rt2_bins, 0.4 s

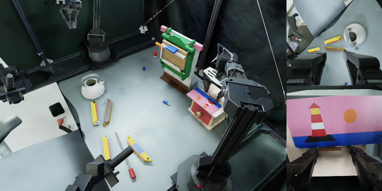R 270 -220 124, 3 1 -100, -1 100 1, 54. L -149 294 364, -33 -34 -88, 58 66 -47, 30. Camera -311 -529 794, 35 55 -76, 84 -55 -1

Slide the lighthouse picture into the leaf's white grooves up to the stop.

0 128 128 128 129 127 128 30 128 128 128 128 128 128 129
